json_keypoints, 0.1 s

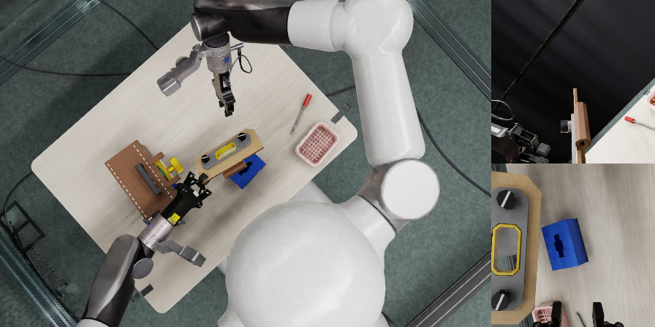R 377 -130 233, -44 32 -84, 84 -20 -51, 30. L 277 31 234, 12 -98 -13, -65 2 -76, 5. Camera 182 -22 1421, 5 -4 -100, -67 -74 0
{"right": {"points": [429.7, -168.9, 333.5, 356.6, -125.1, 245.5, 398.1, -135.0, 220.1]}, "left": {"points": [262.5, 148.9, 250.0, 268.5, 31.0, 225.0, 284.7, 30.5, 243.9]}}

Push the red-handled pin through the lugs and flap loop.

{"right": {"points": [445.2, -197.6, 334.0, 377.9, -156.6, 240.2, 421.0, -165.4, 218.3]}, "left": {"points": [262.4, 148.9, 249.7, 270.1, 31.0, 226.8, 283.1, 30.6, 241.9]}}
